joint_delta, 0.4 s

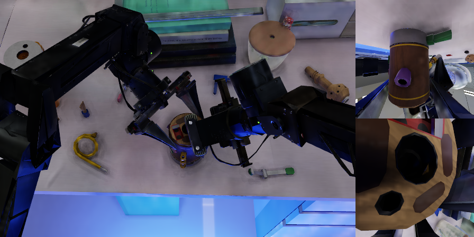R joints 32 99 59 -19 -12 -79, 334 -68 41, 32 42 -85, 85 28 45, 12. L joints -24 141 120 -89 54 -65, 303 -9 86, -57 -65 -50, 75 -66 0, 72. Camera 6 3 682, 48 1 -88, 0 -100 -1

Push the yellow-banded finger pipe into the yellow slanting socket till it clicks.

R517493504493505515493 L500500500500500500459
